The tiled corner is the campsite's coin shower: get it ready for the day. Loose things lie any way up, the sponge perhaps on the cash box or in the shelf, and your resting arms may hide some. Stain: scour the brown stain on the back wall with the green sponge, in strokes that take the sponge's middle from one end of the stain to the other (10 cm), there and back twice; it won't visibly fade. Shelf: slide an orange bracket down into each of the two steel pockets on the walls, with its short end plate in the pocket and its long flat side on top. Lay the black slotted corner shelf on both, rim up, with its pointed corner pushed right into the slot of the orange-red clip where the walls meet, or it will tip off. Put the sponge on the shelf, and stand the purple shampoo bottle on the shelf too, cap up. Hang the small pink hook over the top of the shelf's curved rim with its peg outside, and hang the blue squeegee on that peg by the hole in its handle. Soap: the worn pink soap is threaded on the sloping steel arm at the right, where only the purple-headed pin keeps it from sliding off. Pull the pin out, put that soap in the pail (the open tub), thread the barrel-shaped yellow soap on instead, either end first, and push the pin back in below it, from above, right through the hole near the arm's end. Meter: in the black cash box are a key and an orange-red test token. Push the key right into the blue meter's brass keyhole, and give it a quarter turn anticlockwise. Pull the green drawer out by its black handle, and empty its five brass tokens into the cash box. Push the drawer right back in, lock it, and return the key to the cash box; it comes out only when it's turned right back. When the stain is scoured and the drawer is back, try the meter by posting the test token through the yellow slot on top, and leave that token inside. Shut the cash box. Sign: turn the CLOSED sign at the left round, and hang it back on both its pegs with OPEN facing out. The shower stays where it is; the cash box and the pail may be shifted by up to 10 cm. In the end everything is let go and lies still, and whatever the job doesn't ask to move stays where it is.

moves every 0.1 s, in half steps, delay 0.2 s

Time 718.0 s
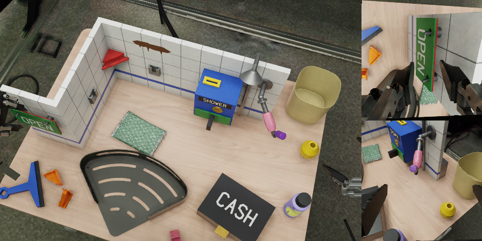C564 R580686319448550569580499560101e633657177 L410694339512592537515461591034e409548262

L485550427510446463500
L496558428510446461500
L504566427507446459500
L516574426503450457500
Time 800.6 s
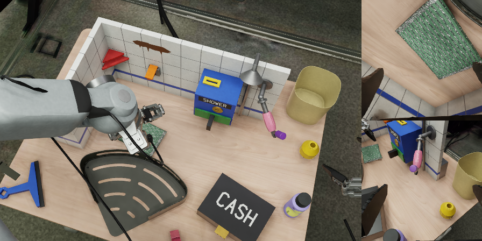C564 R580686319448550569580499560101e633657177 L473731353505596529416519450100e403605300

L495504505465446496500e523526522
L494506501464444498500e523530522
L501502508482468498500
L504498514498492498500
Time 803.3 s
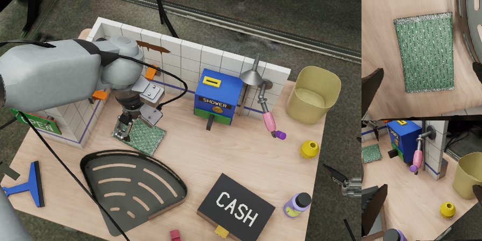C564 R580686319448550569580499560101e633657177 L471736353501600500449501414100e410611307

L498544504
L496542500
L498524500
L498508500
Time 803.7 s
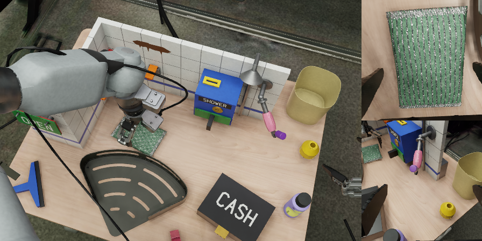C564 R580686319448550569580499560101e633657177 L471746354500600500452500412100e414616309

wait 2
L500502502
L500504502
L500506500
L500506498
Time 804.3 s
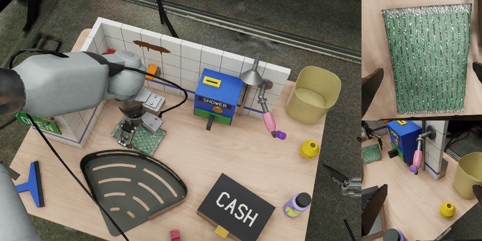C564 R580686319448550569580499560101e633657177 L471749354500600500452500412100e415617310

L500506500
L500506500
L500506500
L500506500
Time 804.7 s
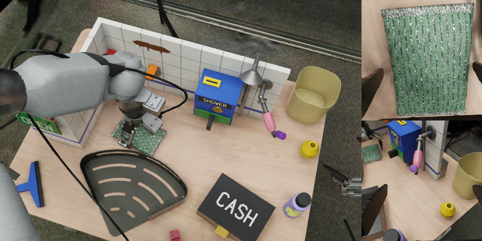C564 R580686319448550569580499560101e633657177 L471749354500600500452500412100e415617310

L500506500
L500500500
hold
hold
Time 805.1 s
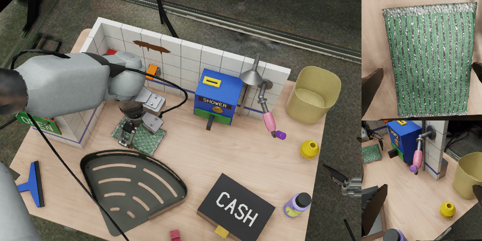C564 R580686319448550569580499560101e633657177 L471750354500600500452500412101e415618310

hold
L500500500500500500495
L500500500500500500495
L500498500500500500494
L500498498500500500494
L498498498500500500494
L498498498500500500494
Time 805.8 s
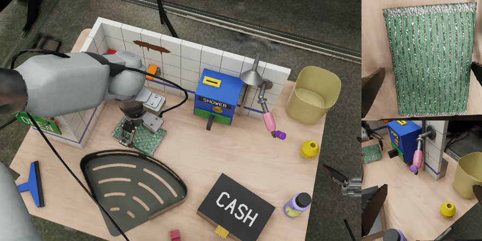C564 R580686319448550569580499560101e633657177 L471749355500600500452500412096e415617310

L498500500500500500494
L498500500500500500494
L498500500500500500494
L500500498500500500494
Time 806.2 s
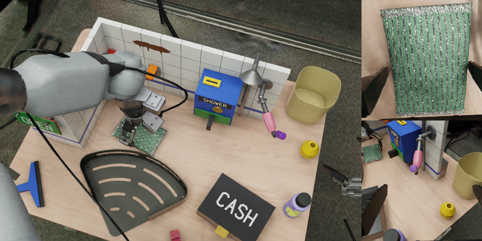C564 R580686319448550569580499560101e633657177 L471749355500600500452500412090e415617310

L498502498500500500494
L498502498500500500494
L498502500500500500494
L498504500500500500494
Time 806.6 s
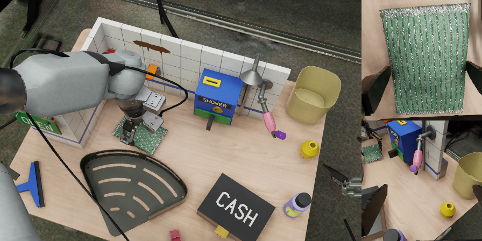C564 R580686319448550569580499560101e633657177 L471748355500600500452500412086e415617310

L498504498500500500494
L498504498500500500494
L498504498500500500495
L498504498500500502507
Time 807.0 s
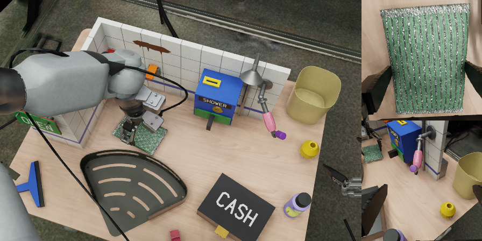C564 R580686319448550569580499560101e633657177 L471748355500600500452500412082e415617310

L498506498
L498506498
L498506496
L498506496
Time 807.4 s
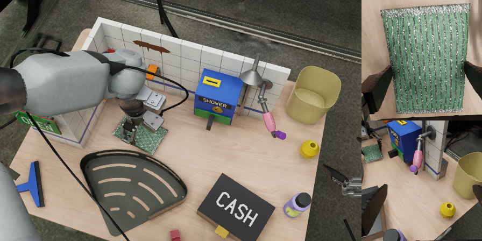C564 R580686319448550569580499560101e633657177 L471748355500600500452500412081e415617310

L498478496500500500490
L498450496
L503428508509500495481
L512422515519502490481
L522426518534502478481
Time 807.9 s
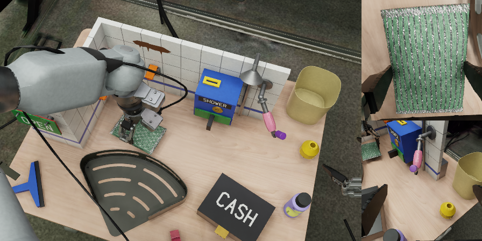C564 R580686319448550569580499560101e633657177 L471740355501600502453502412080e410614306

L533430524549500470490
L532434518551498468490
L540434513551500468490e432520413
L536434518551496470490e447522426
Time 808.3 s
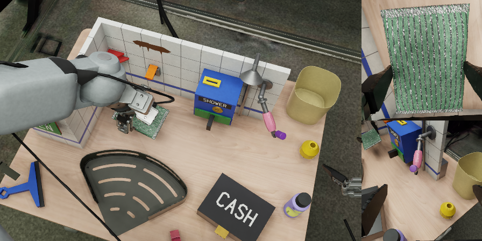C564 R580686319448550569580499560101e633657177 L474727361516594529456533417080e398611295

L536438516551494472490
L537438520551492474490
L534442518551492474490
L534444518552490476490
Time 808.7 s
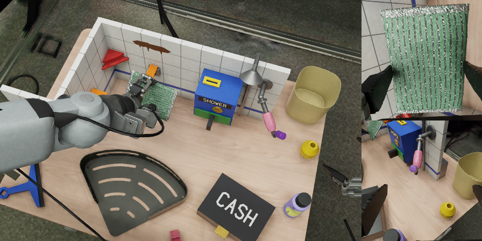C564 R580686319448550569580499560101e633657177 L483710369533565568473576441080e388615282

L532448518550488478490
L539450526548488482490
L537454540547486485490
L532476553527492491490e544552545
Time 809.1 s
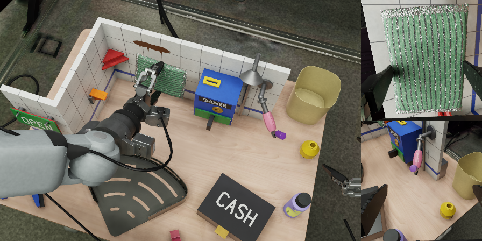C564 R580686319448550569580499560101e633657177 L489698374535532588490595470080e391620285

L523498560508496499490
L507496543
L504496516
hold
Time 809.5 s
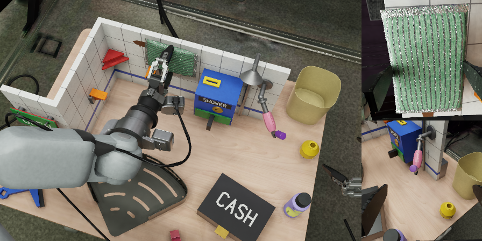C564 R580686319448550569580499560101e633657177 L495693384531515594496599486080e398628294

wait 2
L500500504
L501500506
L501498506
L501498506
L503498508
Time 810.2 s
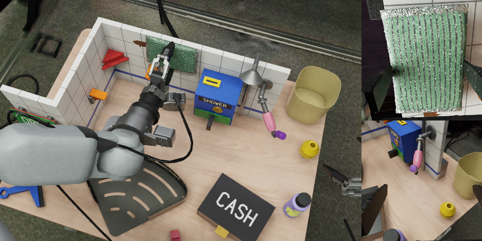C564 R580686319448550569580499560101e633657177 L495693386531515594496599486080e399629294

L500500500
hold
L500500500
L498498498
hold
L500498500
L502498502
L502498504
L503496506
L503496508
L500500500
hold
L500500500
hold
L500498502
L500496504
L501496506
L503496508
L500500500
hold
L500498500
hold
L479498507
L457498513
L440498521
L444500525
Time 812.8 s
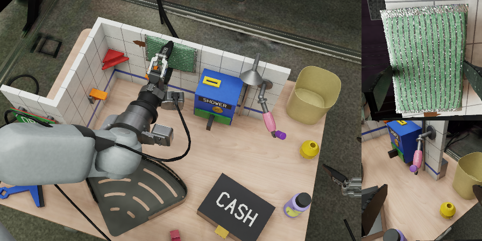C564 R580686319448550569580499560101e633657177 L493693386531515594497599486080e398628293

L447498526
L443498529
L441498529
L441498525
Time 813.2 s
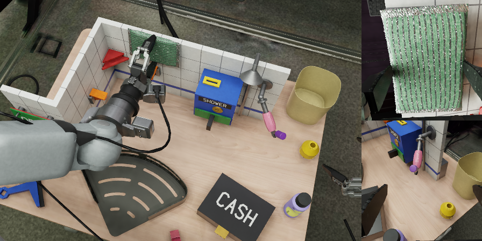C564 R580686319448550569580499560101e633657177 L481693391532515594497599486080e393624289

L433496526
L424496525
L448496516
L475498509
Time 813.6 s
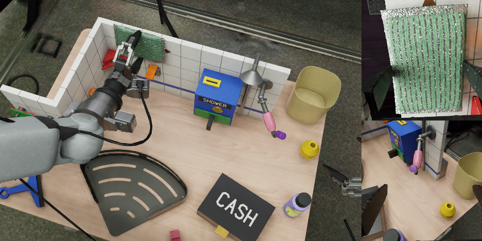C564 R580686319448550569580499560101e633657177 L472693395532515593497599485080e391622285

L520498496
L543498489
L562498481
L570498476e514522515
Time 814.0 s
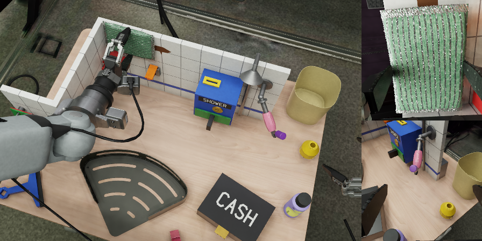C564 R580686319448550569580499560101e633657177 L469693395529515594495599486080e390622284

L569496474e514524515
L567496474
L562498477
L560498481
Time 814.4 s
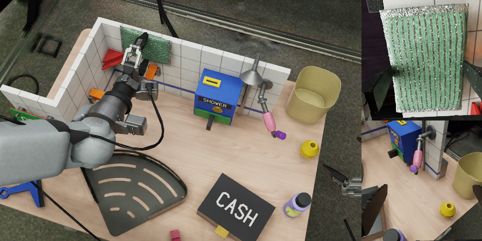C564 R580686319448550569580499560101e633657177 L482693391530515594495599486080e394626288

L560498481
L560496481
L539496487
L517496494
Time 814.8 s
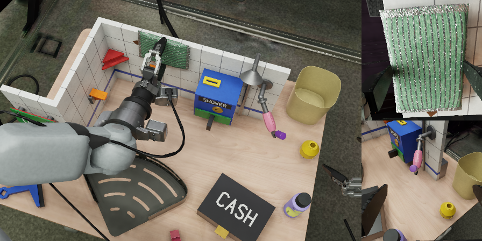C564 R580686319448550569580499560101e633657177 L491693388530515594495599486080e397628292

L481496506
L460496517
L443498527
L441500527
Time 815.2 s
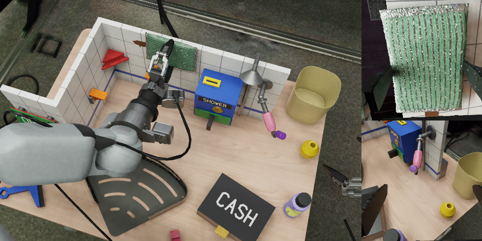C564 R580686319448550569580499560101e633657177 L493692387532515594497599486080e398629293

L437498526
L432496524
L432498522
L436498522
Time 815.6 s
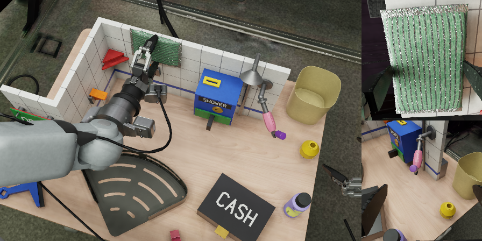C564 R580686319448550569580499560101e633657177 L484693391532515594497599485080e393626288

L438498521
L438498523
L460498517
L483498508e495506491
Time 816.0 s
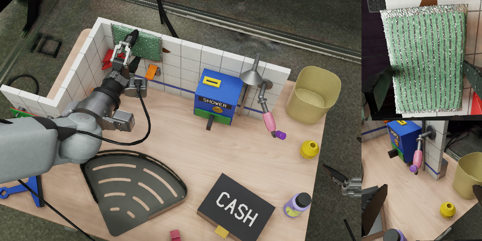C564 R580686319448550569580499560101e633657177 L471693395532515594497599486080e390623284

L518498496e502512500
L539498487
L558498481
L568498476
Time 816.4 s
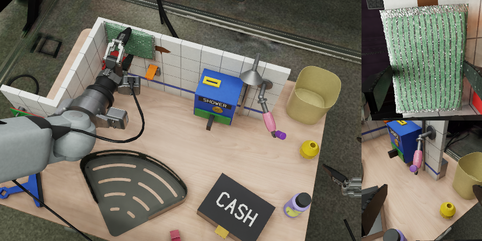C564 R580686319448550569580499560101e633657177 L470693395529515595495599486080e390624283

L566498476
L564496476
L558498479
L549498484
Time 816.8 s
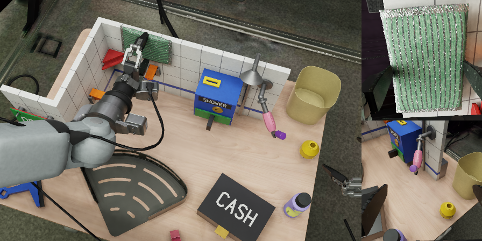C564 R580686319448550569580499560101e633657177 L481693392530515594495599486080e392626287

L537498490
L522496495
L520496496
L521498493
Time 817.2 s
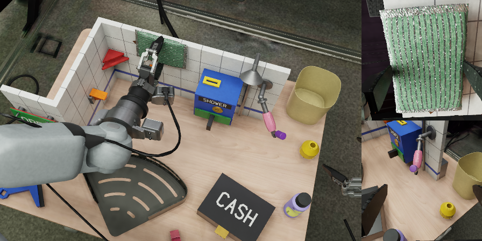C564 R580686319448550569580499560101e633657177 L489693389530515594496599486080e396629290

L523496491
L523496491
L519498494
L517498494
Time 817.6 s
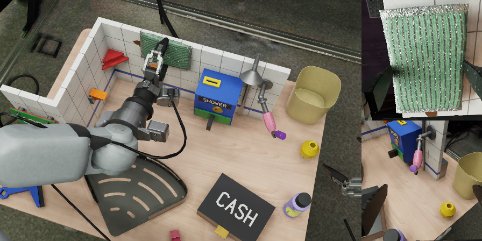C564 R580686319448550569580499560101e633657177 L492693388530515594495599486080e397630291

L517498494
L514496496
L506496499
L502498502
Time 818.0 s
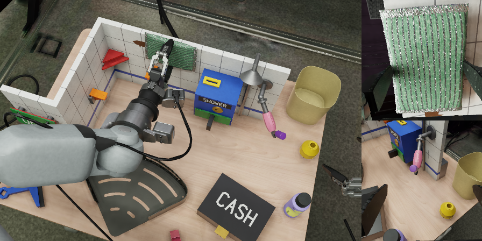C564 R580686319448550569580499560101e633657177 L494693387530515594496599486080e398631292

hold
L500500500
hold
hold
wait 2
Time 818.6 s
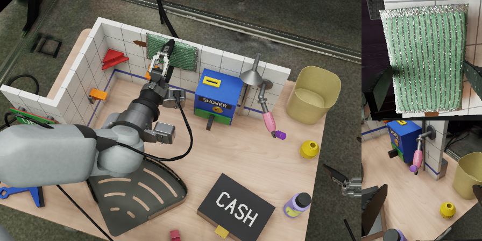C564 R580686319448550569580499560101e633657177 L495693387531515594496599486080e398631292

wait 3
L479500507
L457500515
L440500521
L440500521
L442500521
L442500521
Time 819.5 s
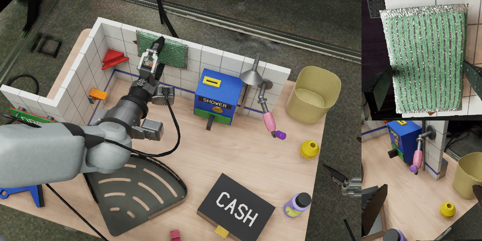C564 R580686319448550569580499560101e633657177 L488693389531515594497599486080e395628289

L440500521
L440500523
L440500523
L440498521
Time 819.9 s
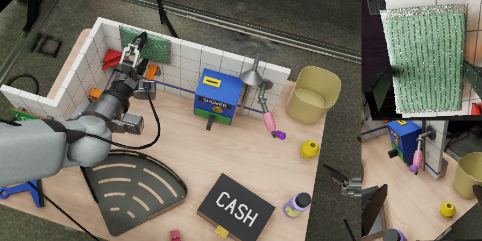C564 R580686319448550569580499560101e633657177 L477693393532515594497599486080e391625285

L457498515
L481498506
L519500494
L541500487
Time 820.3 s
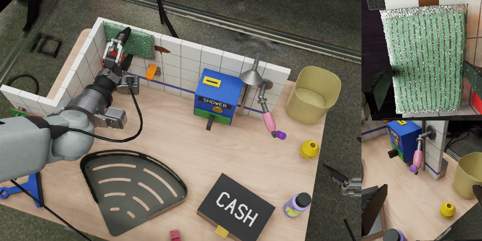C564 R580686319448550569580499560101e633657177 L468693396531515594496599486080e389623282

L560500481
L568498478e514526515
L566498476e514526513
L564500476
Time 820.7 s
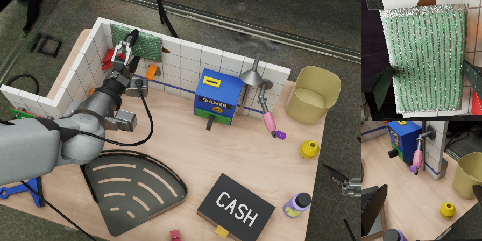C564 R580686319448550569580499560101e633657177 L476693393529515594495599486080e391626285

L564500476
L562498479
L560498481
L558498481
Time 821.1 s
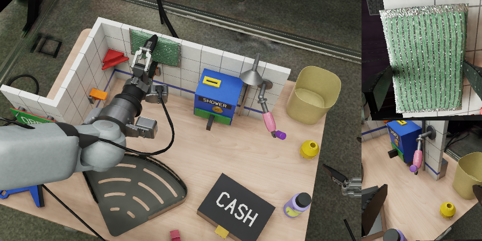C564 R580686319448550569580499560101e633657177 L486693390530515594495599486080e394630288

L539498487
L519498494
L481498506
L459500513
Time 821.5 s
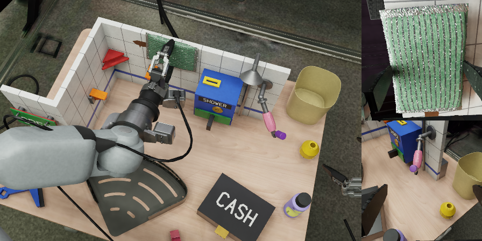C564 R580686319448550569580499560101e633657177 L495693387531515594496599486080e397632291

L442500523
L442502525
L440500523
L436498524
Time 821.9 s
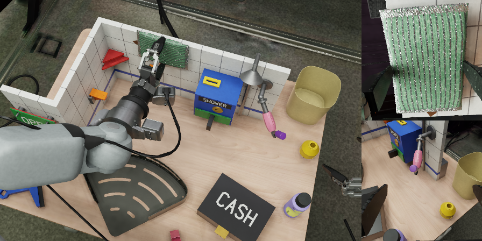C564 R580686319448550569580499560101e633657177 L487693389532515594497599485080e394629287

L434498522
L438500521
L438500521
L440500521e483494476
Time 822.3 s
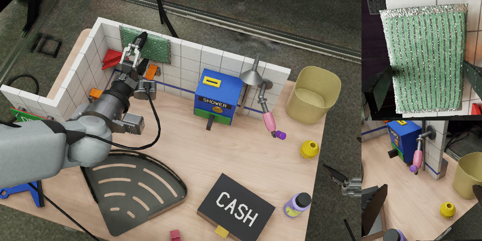C564 R580686319448550569580499560101e633657177 L477692393532514594497599486080e391627284

L461500515e490500483
L481500506
L519500494
L541500487
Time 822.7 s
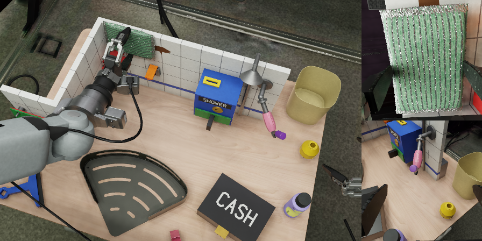C564 R580686319448550569580499560101e633657177 L469692396531515594496599486080e388625280

L560500481
L566498478
L566498478
L564498478
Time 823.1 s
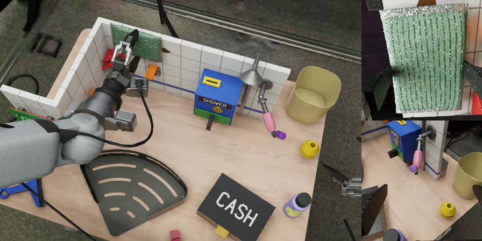C564 R580686319448550569580499560101e633657177 L476693393529515594495599486080e390628283

L558498479
L552498482
L543498485
L525498491
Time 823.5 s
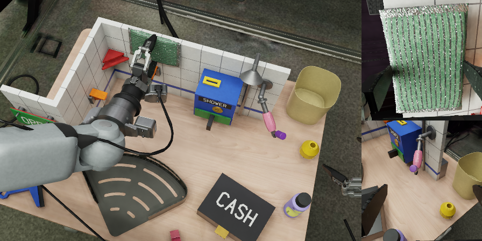C564 R580686319448550569580499560101e633657177 L485693390530515594495599486080e393631286

L519500494
L519500494
L521500493
L521498493
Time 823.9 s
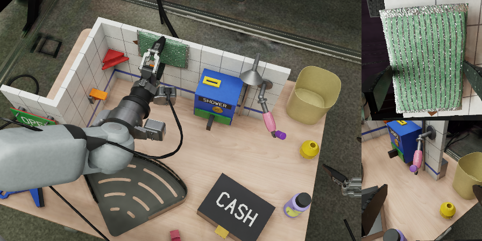C564 R580686319448550569580499560101e633657177 L490693389530515594495599486080e395632288

L519498494
L521498493
L521498493
L515498494e502512498
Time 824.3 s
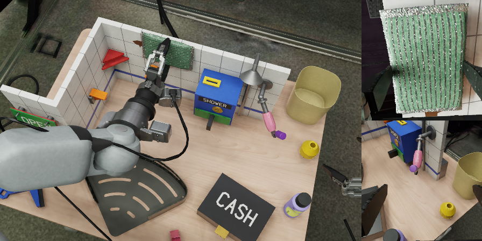C564 R580686319448550569580499560101e633657177 L493693388530515594495599486080e396634289

L511498495e500510496
L505498495
L504498498
L500500500
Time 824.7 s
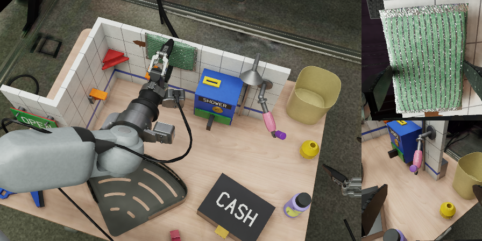C564 R580686319448550569580499560101e633657177 L494693387530515594496599486080e397635289

hold
hold
hold
hold
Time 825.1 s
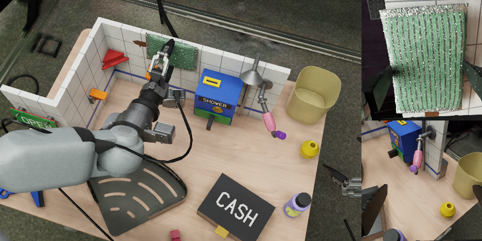C564 R580686319448550569580499560101e633657177 L495693387531515594496599486080e396635288

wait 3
L491496471
L481494442496500498490
L473520423475510489490
L466544419456518481490
L455554423447518480490
L457556424445516478490
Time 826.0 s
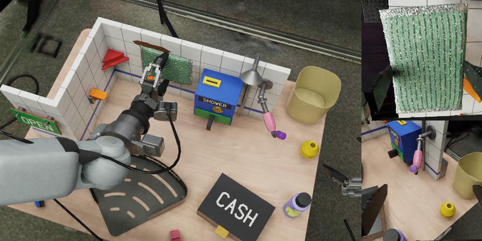C564 R580686319448550569580499560101e633657177 L489697374539528588502595469080e389627280

L456564419443504491490
L453572411442492503490
L473564403449480512490
L477562402454472523490
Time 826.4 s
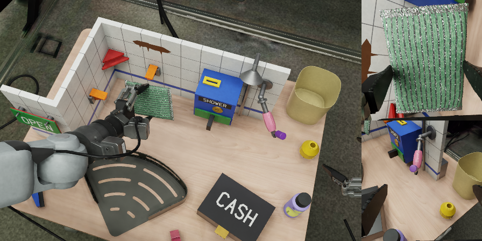C564 R580686319448550569580499560101e633657177 L479712356544559568508573432080e382617269

L498554396452472524490
L501550401455474511490
L496518450477482513490
L500506486493494513490e552418603
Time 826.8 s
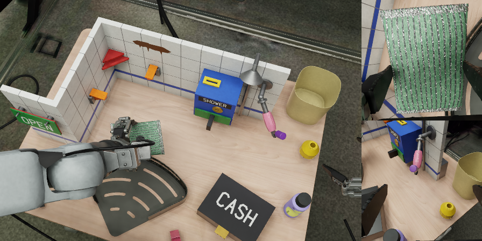C564 R580686319448550569580499560101e633657177 L474724338521583552514550415080e383616271

L504514463476482517490e592388648
L490526429454470523490e618372663
L460526418443460527490e614376634
L456520417438454523490e598400595
